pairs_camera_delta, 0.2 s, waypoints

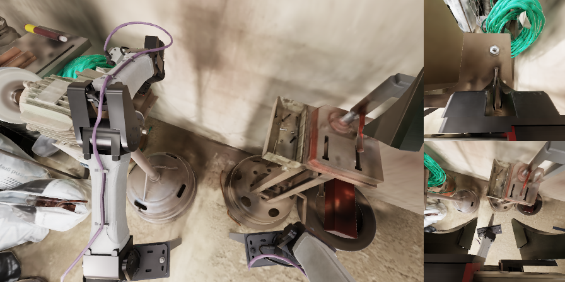R 279 -15 243, 5 -29 96, 99 13 -2, 87. L -310 -203 662, -82 -1 57, 27 -88 39, 6. Camera 1552, 4 -47 -88

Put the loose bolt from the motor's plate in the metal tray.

R: position x=+0 y=+0 z=+0 rotation rx=-0.1 ry=-0.1 rz=-0.1 | L: position x=+0 y=+7 z=+1 rotation rx=-1.9 ry=+1.1 rz=-0.7 grip=-6
